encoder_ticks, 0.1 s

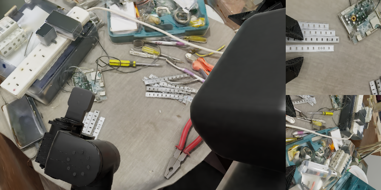R joints 34 -9 -60 -139 -5 43 73, 271 -451 181, 77 29 -57, 37 -93 3, 95. L joints -25 25 -52 -118 -47 79 -83, 372 56 20, 10 -32 -94, -95 -30 0, 38. Camera 114 161 821, 25 -35 -90, -81 -59 0
2434,1945,1365,465,1989,2534,2878,95,1767,2334,1454,704,1510,2947,1101,38

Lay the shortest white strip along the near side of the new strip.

2434,1945,1365,465,1989,2534,2878,95,1762,2335,1450,701,1508,2951,1095,59
